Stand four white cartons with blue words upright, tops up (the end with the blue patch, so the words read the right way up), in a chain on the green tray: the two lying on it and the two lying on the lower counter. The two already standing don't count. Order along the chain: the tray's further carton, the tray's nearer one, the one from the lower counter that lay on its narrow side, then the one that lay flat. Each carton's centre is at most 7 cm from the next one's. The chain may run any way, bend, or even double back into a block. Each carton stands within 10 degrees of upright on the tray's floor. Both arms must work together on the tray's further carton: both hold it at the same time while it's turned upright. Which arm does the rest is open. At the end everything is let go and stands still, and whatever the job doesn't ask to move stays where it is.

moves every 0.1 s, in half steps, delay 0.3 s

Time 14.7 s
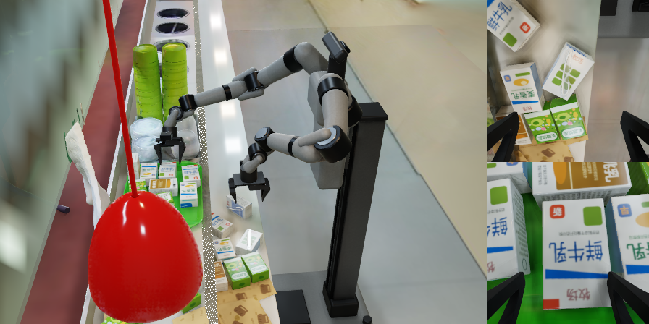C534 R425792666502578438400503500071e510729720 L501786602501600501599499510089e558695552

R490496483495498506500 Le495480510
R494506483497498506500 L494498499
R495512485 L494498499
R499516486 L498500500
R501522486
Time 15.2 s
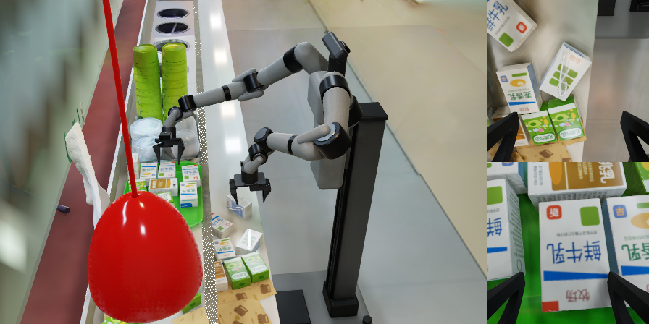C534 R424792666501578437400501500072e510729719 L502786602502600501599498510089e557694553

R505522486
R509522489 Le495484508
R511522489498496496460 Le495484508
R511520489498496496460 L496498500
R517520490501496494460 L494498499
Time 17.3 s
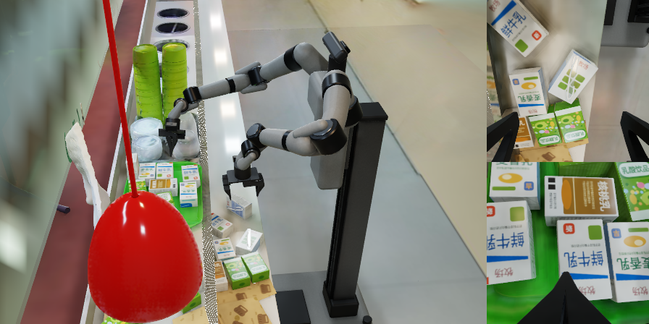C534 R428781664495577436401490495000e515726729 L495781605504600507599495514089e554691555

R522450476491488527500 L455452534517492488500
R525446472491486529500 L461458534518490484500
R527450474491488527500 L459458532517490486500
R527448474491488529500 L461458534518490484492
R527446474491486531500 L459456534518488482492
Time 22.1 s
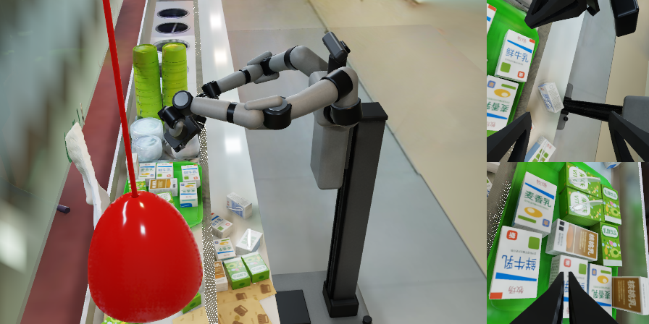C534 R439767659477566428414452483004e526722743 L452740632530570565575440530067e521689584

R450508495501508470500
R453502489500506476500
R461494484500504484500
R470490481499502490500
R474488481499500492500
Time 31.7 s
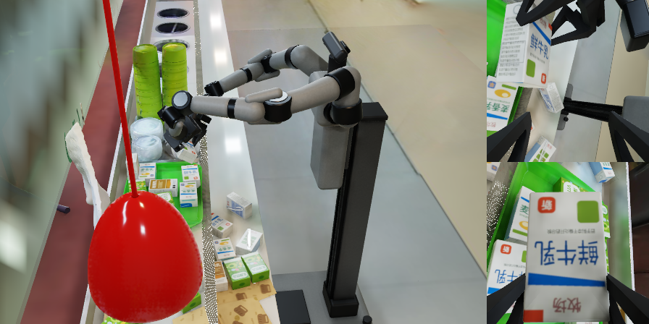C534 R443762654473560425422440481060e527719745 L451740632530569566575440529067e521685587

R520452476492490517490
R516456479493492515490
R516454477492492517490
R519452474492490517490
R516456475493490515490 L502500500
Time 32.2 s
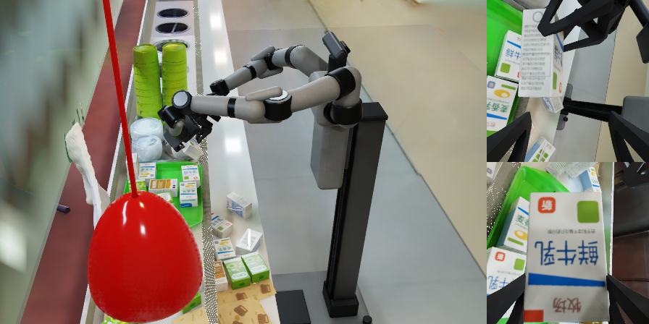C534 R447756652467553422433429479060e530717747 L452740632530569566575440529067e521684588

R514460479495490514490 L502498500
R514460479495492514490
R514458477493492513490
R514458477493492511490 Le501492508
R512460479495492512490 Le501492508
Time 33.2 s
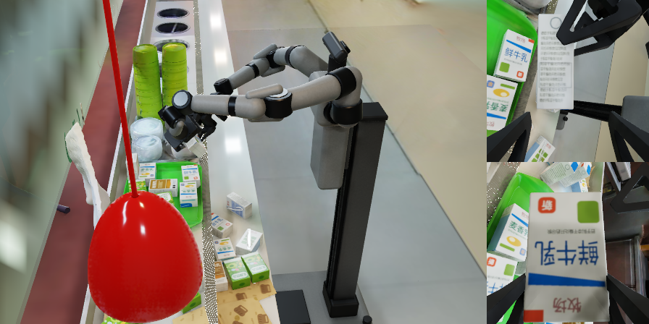C534 R451752650465548419443421478060e532716749 L452740632530569565575440529067e522683589

R506466482493494505490
R506466482493496505490
R504466482495496508490
R504466482495494506490
R506468482495494506490
R503470486495496506490
R503470486495496506490
R504468484495496506490
R504468484495496506490 L492510503
R504468484495494506490 L485520505
R506468482495494506490 L496534524
R504468484495496506490 L514550540
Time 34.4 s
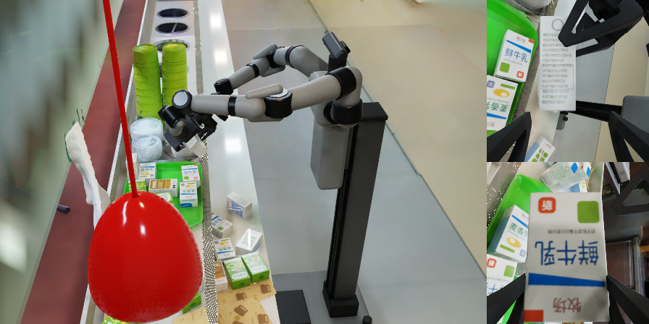C534 R451752650465547419444420478060e532716749 L452740632530570565575440530067e521683589

R503468486495496506490 L522548544
R504468484495494506490 L521544536
R504468484495494506490 L512532519
R504468484495496506490 L511524513
R506468484495494506490 L508514505500498500460
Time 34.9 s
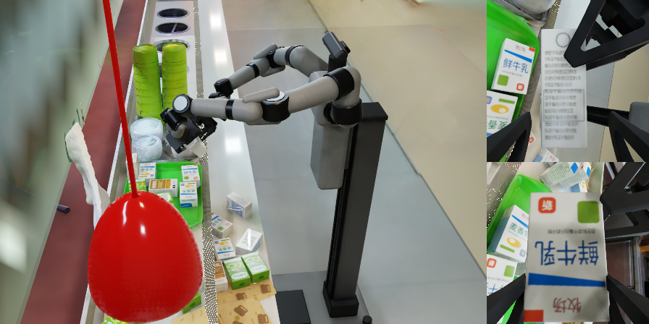C534 R451752650465547419444420478060e532716749 L452747640529570565576442529067e520687590

R504468484495496506490 L506508501500498500460
R504468484495496506490 L504506496500500498460
R502468484495496506490 L506504499502500496464
R504470484495496506490 L506504501502500496465
R503470486495496506490 L506504501500502496465
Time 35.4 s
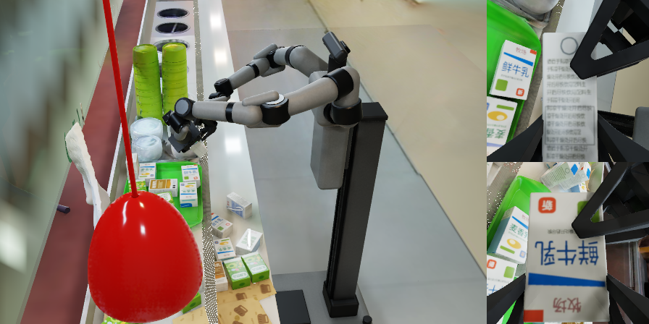C534 R451752650465547419444420478060e532716749 L453751642527571565576443530036e520688588

R501468486495496506490 L506504499500500496465
R502466484507490515490 L506504501514496505490
R502464484520486526490 L506508499525492516490
R500460484525484531490 L508510499532490521490
R502456480525484531490 L509508495530490521490
R502456480525484531490 L506510497530490521490
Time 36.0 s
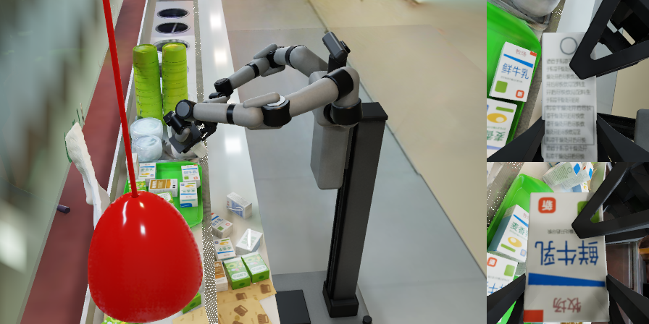C534 R452752650465549420447419473060e532715749 L453751642524568569578444529035e521689585

R502458478525484531490 L506510497530490521490
R502458478525484529490 L506512497530488519490
R504458476525484529490 L506512499528488519490
R504458476525484531490 L506512501528490521490
R504460476525484531490 L506512501528490521490
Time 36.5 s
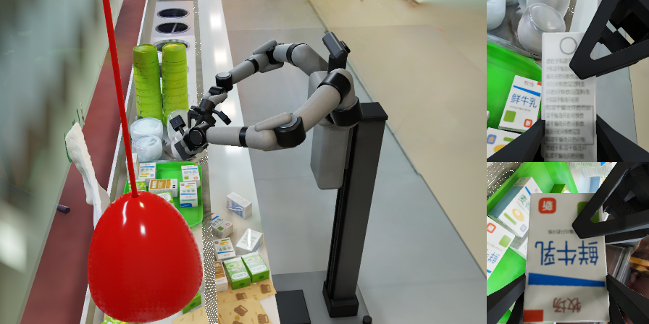C534 R451751650461561431468421448060e531711748 L453752642504550586586454523034e530697570

R506460474525482529490 L506514501530490521490
R506462474525482529490 L506512503530490521490
R504462476525484529490 L506512505530490521490
R506464474525484529490 L506512505528490521490
R508464475525482529490 L506512505528490521490
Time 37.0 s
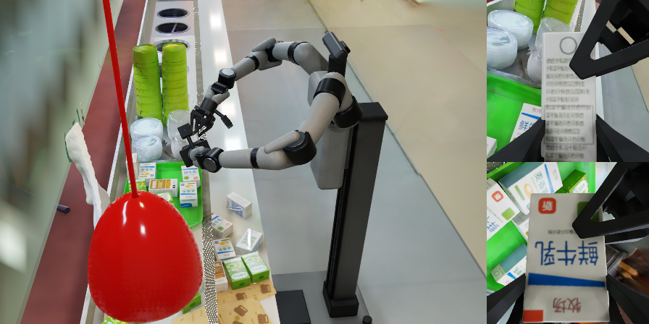C534 R451750649454569444489433427060e530708747 L454753643487526596592467521034e536706562

R508464475527482529490 L503510506528490523490
R508464475527482529490e489470487 L503510508530490523490e510576505
R508468477527484529490e489468485 L503512508528490523490e507580511
R508468477527484529490 L503514510528490521490
R508470475527484529490 L503512510530490523490
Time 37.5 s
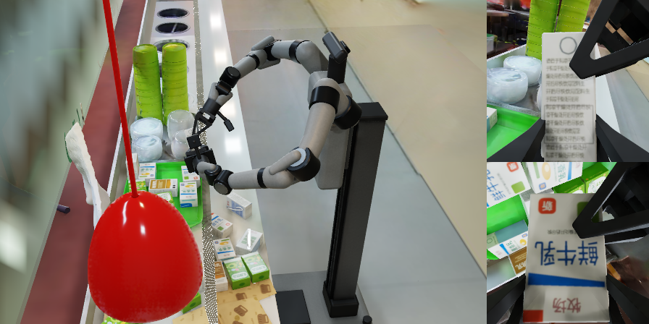C534 R452748648445571456509453412060e528706745 L454754643475497597595481524034e539719560

R510470475527484529490 L501508512530490523490
R512472475528482527490 L501510510530490523490
R513472473528482527490 L499508510528490523490
R513474473528482527490 L499506510530490523490
R512474475516488518490e491474485 L501506508517494514540
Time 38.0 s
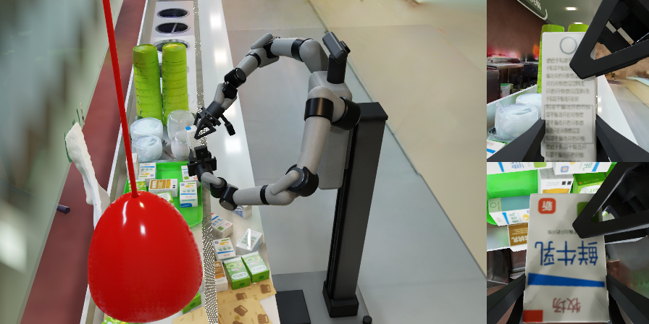C534 R452748647434568468525481405060e526702743 L453755644470467589595493530034e540737566

R510476477505492507490e497472490 L503506508506498505540
R506470478498494504490 L514504477500502502536
R500466478497494508490 L521504444498500500516
R500472484497496506490 L528506422
R499474486497496506490 L521508446
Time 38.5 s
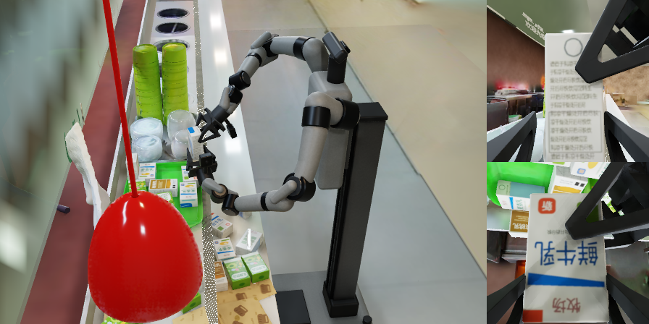C534 R455749646429566474533499406060e525699740 L454756645470450581594499534064e540749573

R478488498498502504490 L524510458496500498500
R453500510498508504490e489498487 L530506455494500497500
R436508518498512504490e485504485 L536510443490500495500
R462498502498504504490 L526514456492500495500
R464496497497504506490 L531514467491500493500
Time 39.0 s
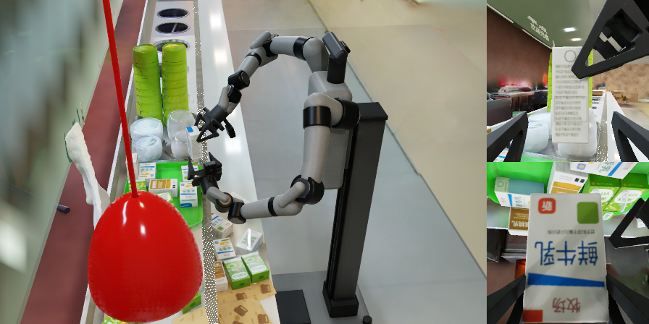C534 R451749647428565475531499405060e524700740 L458757632468452582593499536073e546746566

R452498497497506506490 L537514467487498489500
R437506510497510506490 L540518456481496486500
R455498506498506504490 L526514462485496491500
R460496496496504504490 L527508468483498492500
R452498495495506506490 L535512469481496488500
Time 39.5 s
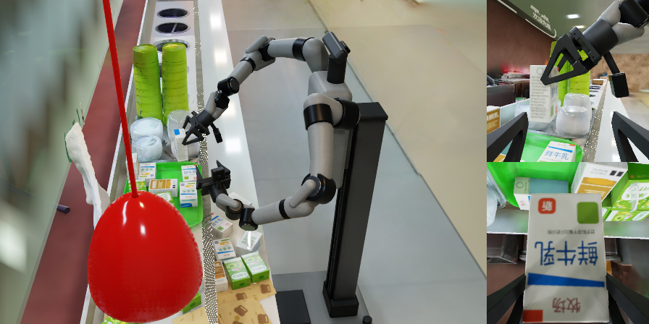C534 R439757654426565484521500402060e521703737 L465760621463462585592495538073e553737557

R439506504495508506490 L542518458475496486500
R460494498498504504490 L525512468483496490500
R469504491498502504490 L531512467483498488500
R467514485498500504490 L542516462479496484500
R467516485496502504490 L542520456477496486500
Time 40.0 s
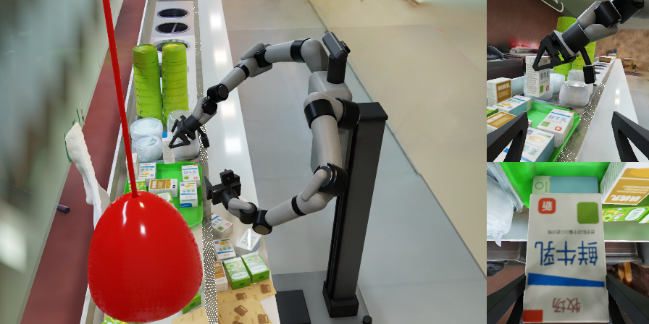C534 R427765661424565492511500401060e518709734 L472763611456479587590493543073e560724550

R477526488 L537516451475494486500
R484526480495498506490 L540516460477496484500
R489520473495494506490 L540516460479496486500
R495504473496494504490 L523510472487498493500
R492482475496496504490 L520508484489500493500
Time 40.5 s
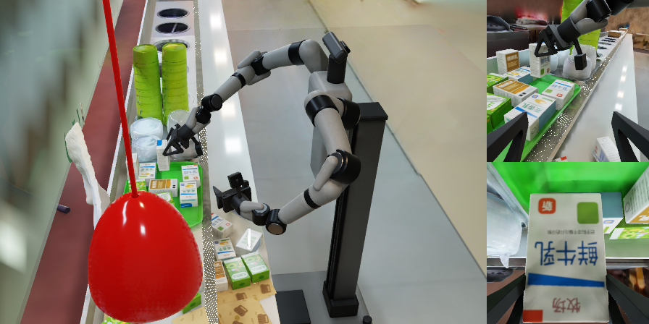C534 R421776664424565496507501400060e516715731 L481766602451499587587490548073e566711547

R490468479495498506490 L521508486489500491500
R490466477495496506490 L524508480489498493500
R490466479497496506490 L518508482490498495500
R490468479498498504490 L517508490492500495500
R492468479498498504490 L515506493494500495500
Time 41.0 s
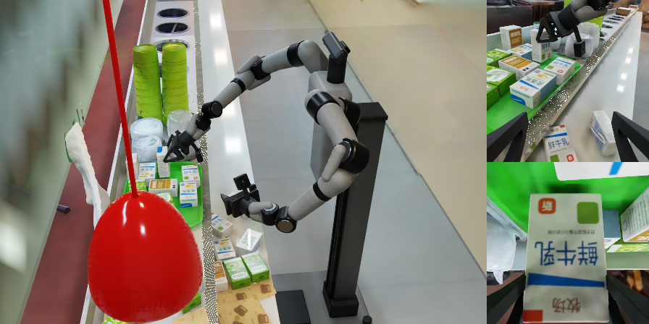C534 R421781663425565494508500400060e515718729 L486768595449513585585489552073e570702547

R492466477498496504490 L513506493496500496500
R492466481497496506490 L513506495496500496500
R490466481497498506490 L513506495494500495500
R491468485 L513504495494500495500
R489468485 L510504497
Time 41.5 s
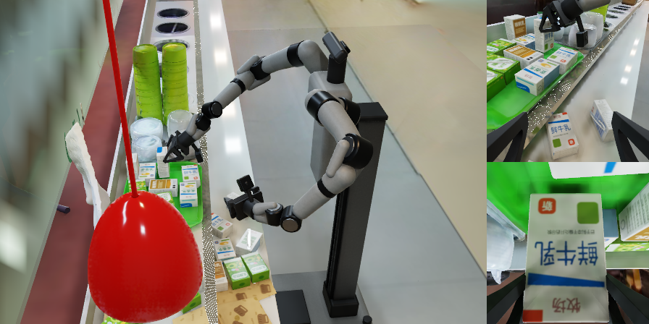C534 R421781663425565494508500400060e515719729 L488769592448518584584489554073e572699547

R489468485 L508504501
R490468483 L506504503
R492468483 L506504503
R492468483 L506504503
R489468485 L506504503
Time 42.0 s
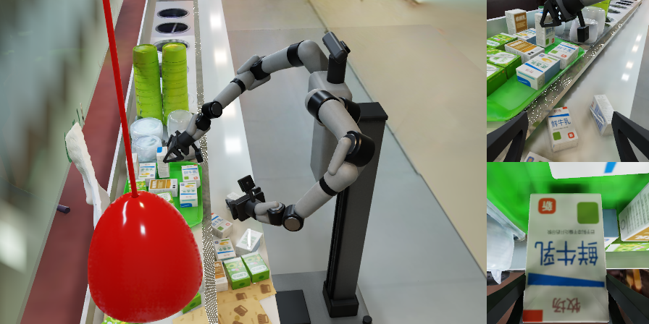C534 R421781663425565494508500400060e515719729 L490770591448521583583489555073e573697548

R489468485 L506504503
R492468483 L506504503
R492468483 L504502502
R489468485
R489468485
R492468483
R492468483
R489468485
R484478478
R478488474498496504490
R481488472498496504490
R489486473496496504490
R490480477498496504525
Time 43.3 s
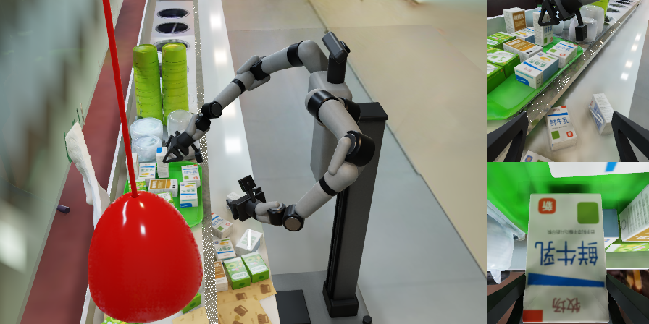C534 R420782662424565494508501400060e515719729 L490770591449521583583489554073e573697548

R492474475496496504525
R494472475496496504523
R494474481498496502505
R494476481
R496474482
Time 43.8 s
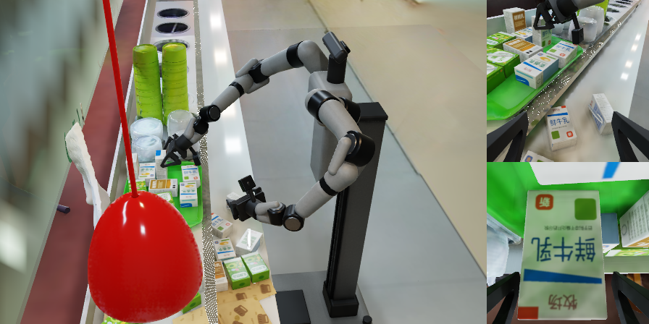C534 R418784661424565494508500400081e514720727 L490770591449521583583489554073e573697548

R496474482498496504500
R532452485
R571432489
R567424492492502497500
R536430503491510491500
R514452501485518485500
R509468491482522480500
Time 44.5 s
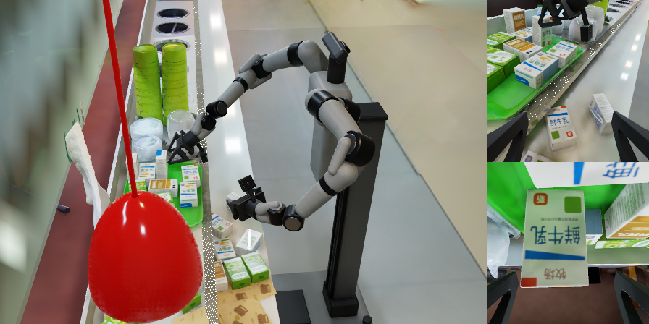C534 R428778659425565492510498400083e517717731 L490770591449521583583489554073e573697548

R510484481480522478500
R510486477478520476500
R510488475476520476500
R510490483478522476500
R512492481478522476500
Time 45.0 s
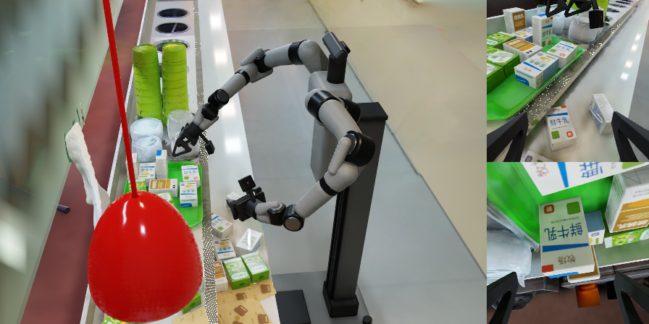C534 R433774662436577496490486402083e518714734 L490770591449521583583489554073e573697548

R512492479478522476500
R510492479478522476500
R510490479478522476500
R510488479478522476495
R512490479478522476495
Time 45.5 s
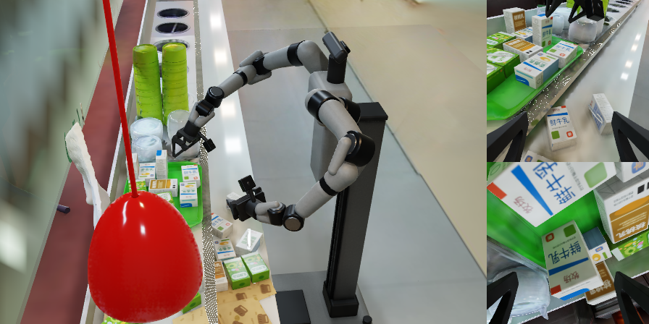C534 R436776661454589493464474410083e517716733 L490770591449521583583489554073e573697548

R512490479476522476500
R512490479476520476500
R510490481478520476500
R512490481478522476500
R512490479476522476500
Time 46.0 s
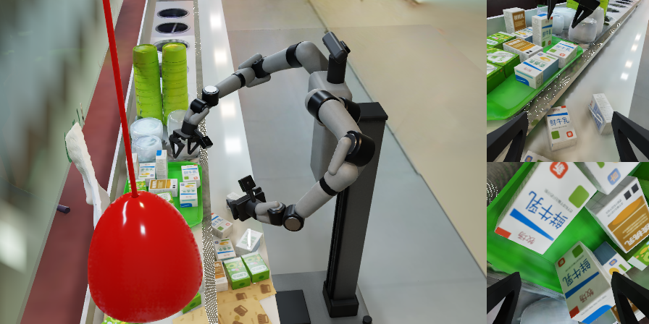C534 R439777659473595484439471427078e517720733 L490770591449521583583489554073e573697548

R512490479476520476500
R510490479478520476500
R510490479478522476500
R510492479476522476500
R510494481476522476500
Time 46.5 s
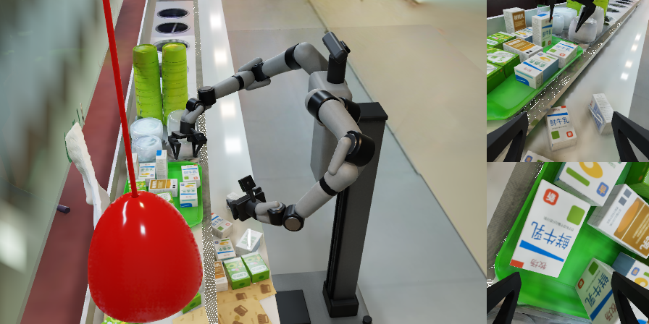C534 R442779659491595471418476447078e517724732 L490770591449521583583489554073e573697548

R508502483476520476500
R508502483478518480500
R504496482483512486500e498506496
R502492484489508491500e496500496
R495490485490506495500
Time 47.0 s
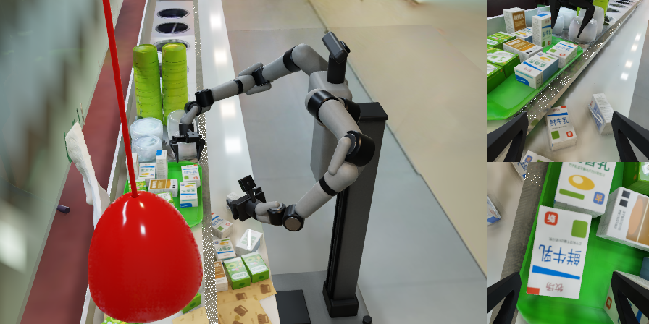C534 R444783658504590456405490470078e518729732 L490770591449521583583489554073e573697548

R496486482488504497500
R496488482488506497500
R495488485490506495500
R495488485490506495500
R494484483490504499500
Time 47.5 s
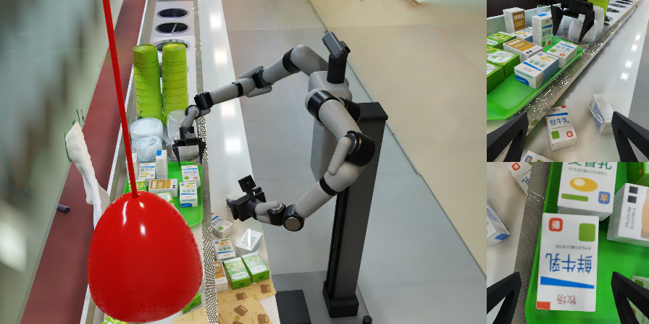C534 R446786657509586449402498479078e518731731 L490770591449521583583489554073e573697548

R494482483494500501500
R494478483496498504500
R491474485496498504500
R493474485496498504500
R493474485495498506500
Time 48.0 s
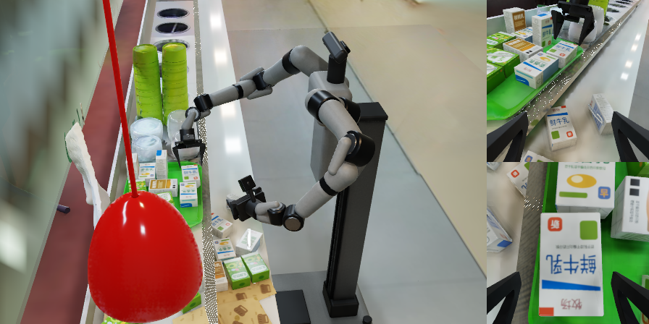C534 R446789657511583446401502484078e519733731 L490770591449521583583489554073e573697548

R491474485495498506500
R491476485496498504500
R491476485496498504500
R493474485495496506500
R493474485495496506500
R493474485495496506500
R493476485496498504500
R493476485496498504500
R492480479495496506500
R490486475493496507500
R490486475493496507500
R492486481495496506500
R492492483495496506500
R492500481495496506500
R492504483495496506500
R492502483495496506500
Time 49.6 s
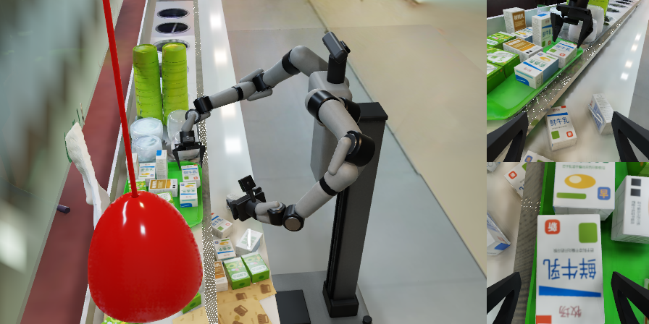C534 R446791656511583445401502484078e519734730 L490770591449521583583489554073e573697548

R492494483495496506500
R492490481495496506500
R492484481495496508500
R492482481495496508500
R494480483495496506460
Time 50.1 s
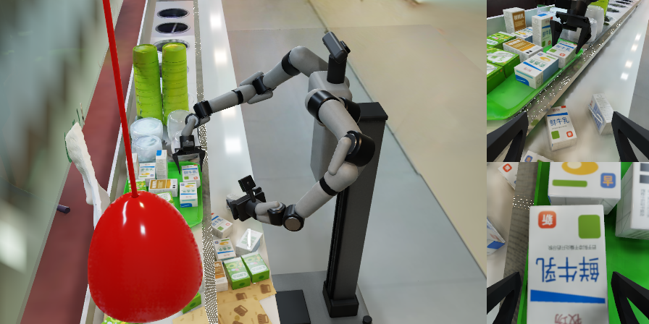C534 R446796656511583445401502484078e519737729 L490770591449521583583489554073e573697548

R494478483495496506460
R494476481495496506460
R494478483495496506460
R494478483495496506460
R494478483495496506460
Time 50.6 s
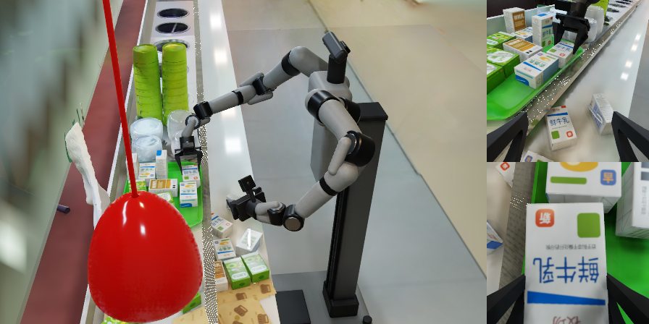C534 R446797656510583445401502484060e519737729 L490770591449521583583489554073e573697548

R494440483501490512490
R491400485506484519490
R492396483512478525490
R492412481513474529490
R493442485515474532490
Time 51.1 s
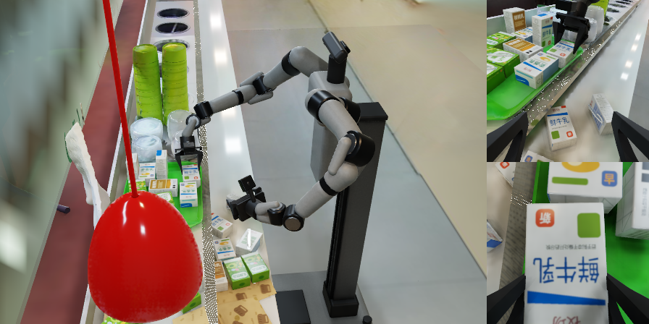C534 R446794657509584447401499483060e519736729 L490770591449521583583489554073e573697548

R493450489517472532490
R489448489517472534490
R487444485517472534490
R489446485517472534490
R487448485515472534490
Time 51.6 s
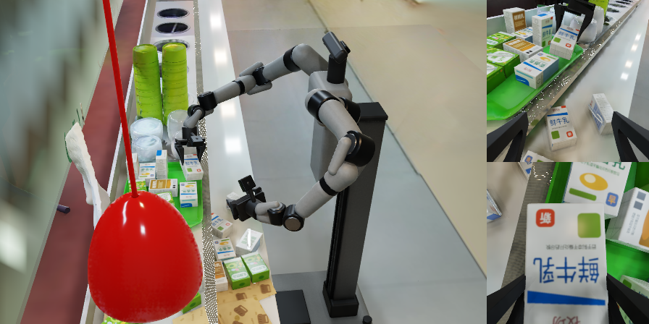C534 R446785657500593462408485464060e518727732 L490770591449521583583489554073e573697548

R487454485515472534490
R487458487517472532490
R487458489517472532490
R487458487515472532490
R485462489515472534490
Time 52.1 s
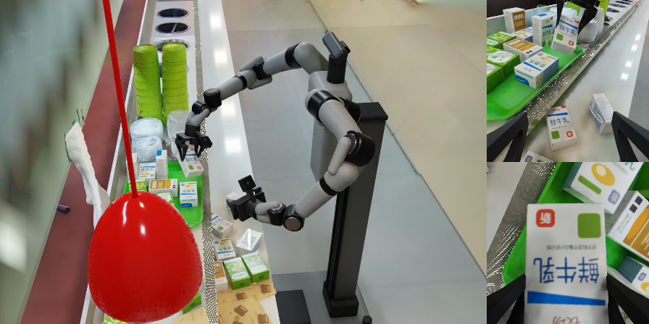C534 R445781658485596477422474443060e518722734 L490770591449521583583489554073e573697548

R485464489517472534490
R485468489517472532490
R485468489517470530490
R485470491517470530490
R483470490517472532490
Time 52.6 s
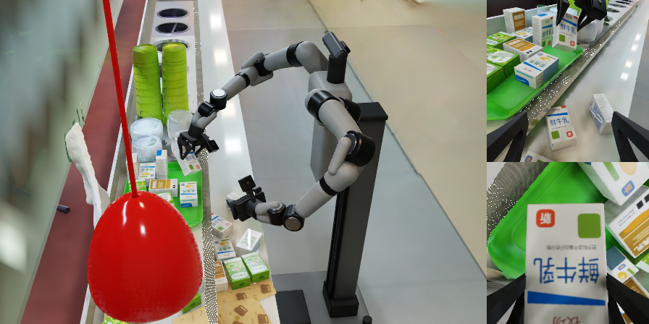C534 R443780660466593489442470424060e519718735 L490770591449521583583489554073e573697548

R483472488517472532490
R485474489517472530490
R485474489517472530490
R483472490517472530490
R483472488517472530490
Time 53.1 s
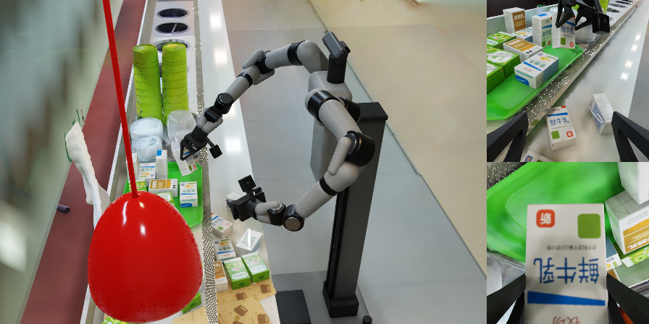C534 R441781662447585496466475409060e520715736 L490770591449521583583489554073e573697548

R483474490517472530490
R481478490519472530490
R477480490519474530490
R475480488514480523490
R480478482507486515490
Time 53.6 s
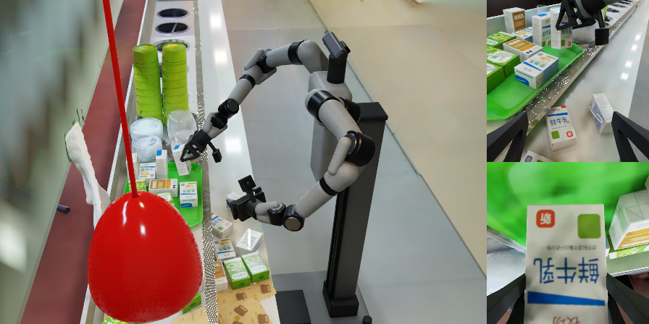C534 R439782663430571496491486401060e521714736 L490770591449521583583489554073e573697548

R482476474503488512490
R484478474503488510490
R486480475503488510490
R486482477505488511490
R488484479503490508490
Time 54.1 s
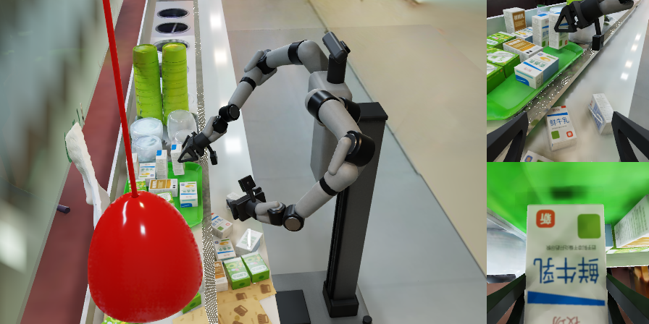C534 R435783665421562496503497400060e521715736 L490770591449521583583489554073e573697548

R492480477501492506490
R494478477500494504490
R496478480
R494476479
R494476479
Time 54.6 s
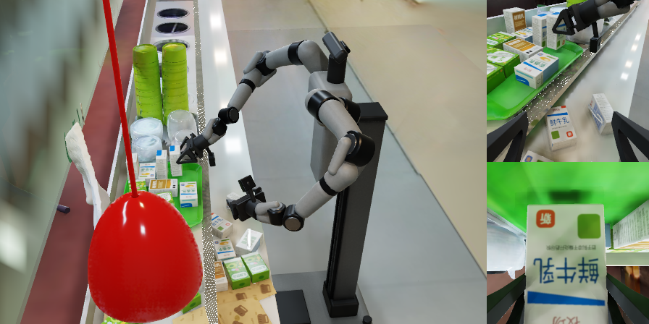C534 R433784664419558494507501400060e520716735 L490770591449521583583489554073e573697548

R494476479
R494476479
R494474479
R494476483
R495482491
R497488492
R497488492
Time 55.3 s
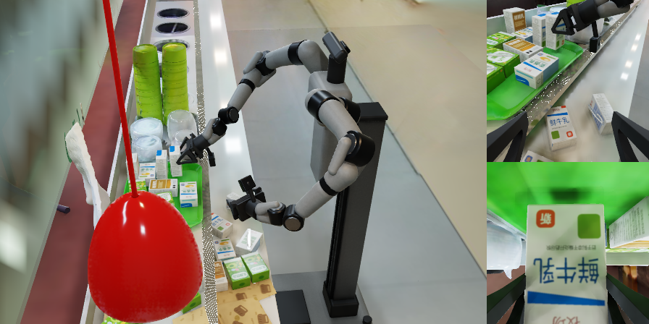C534 R433783663419558494509501400060e520716735 L490770591449521583583489554073e573697548

R497488492
R497488492
R497488492
R499488492
R499492494
R500496496
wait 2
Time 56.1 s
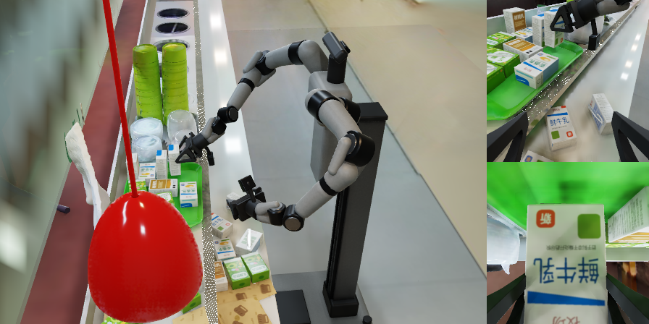C534 R432781662418557493509501400060e520715734 L490770591449521583583489554073e573697548

hold
R496506502
R492512501498502500490
R490518501
R491526505
R494524503
R498522500
R500516498
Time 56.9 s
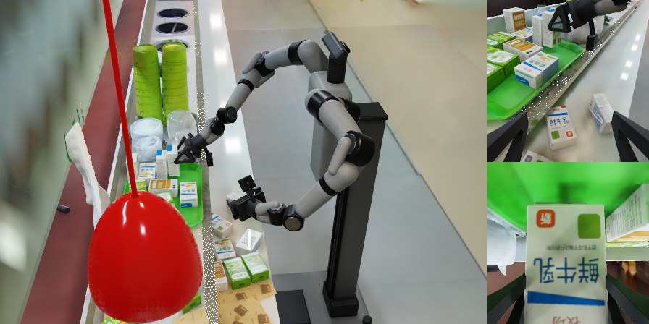C534 R431782662418557492509500400060e519716734 L490770591449521583583489554073e573697548

R500512500
R500508500498502502525
R498504502498502502525
R500504502500502500523
R502508502500502498505
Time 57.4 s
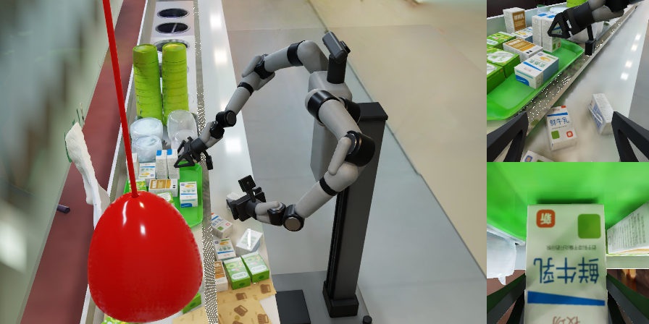C534 R431786662419558492509500400060e519719733 L490770591449521583583489554073e573697548

R504510504
R504510504
R503510506
R529498509
R557484512
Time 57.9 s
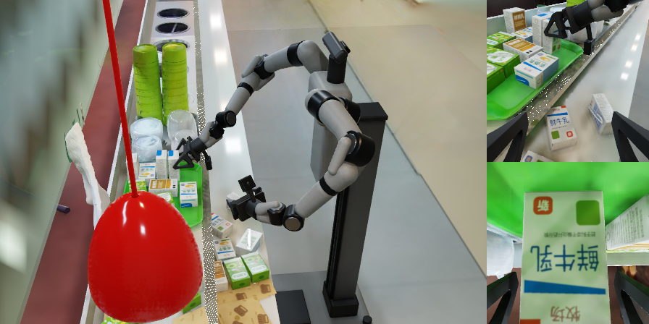C534 R430785661418557492509499400083e519718733 L490770591449521583583489554073e573697548

R567478514
R567490516501508492500
R569496515497512486500
R552500507497508488500
R544512502494512479495
R551522497493518469495
